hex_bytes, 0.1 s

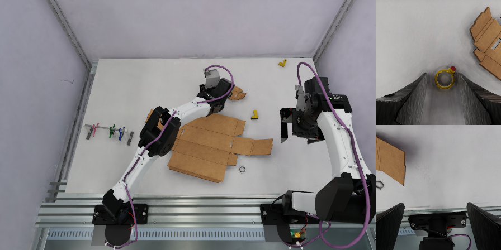R 345 785 388, 2 97 25, 100 0 -9, 85. L 61 927 677, -12 56 82, 99 0 15, 41. Camera 946, -3 87 50, 100 4 0

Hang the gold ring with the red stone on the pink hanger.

8B470C8917638648112588327EF7BE8117D7822808
